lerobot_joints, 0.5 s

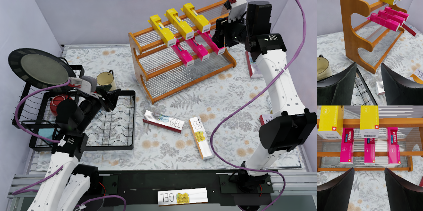R joints 7 97 108 -38 -19 -8, 468 -196 337, 80 41 -43, 46 -89 -1, 52. L joints -11 37 32 7 19 -8, 276 193 281, 87 -49 4, -49 -86 14, 41. Camera -183 23 941, 50 1 -86, -1 -100 -2
{"right_j1.pos": 6.8, "right_j2.pos": 96.9, "right_j3.pos": 107.8, "right_j4.pos": -37.7, "right_j5.pos": -18.9, "right_j6.pos": -8.2, "right_grip.pos": 57, "left_j1.pos": -11.4, "left_j2.pos": 36.6, "left_j3.pos": 32.2, "left_j4.pos": 6.5, "left_j5.pos": 19.1, "left_j6.pos": -8.5, "left_grip.pos": 45}

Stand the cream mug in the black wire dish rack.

{"right_j1.pos": 6.8, "right_j2.pos": 96.9, "right_j3.pos": 107.8, "right_j4.pos": -37.7, "right_j5.pos": -18.8, "right_j6.pos": -8.2, "right_grip.pos": 58, "left_j1.pos": -9.7, "left_j2.pos": 53.6, "left_j3.pos": 43.9, "left_j4.pos": -4.0, "left_j5.pos": 15.8, "left_j6.pos": -1.3, "left_grip.pos": 44}
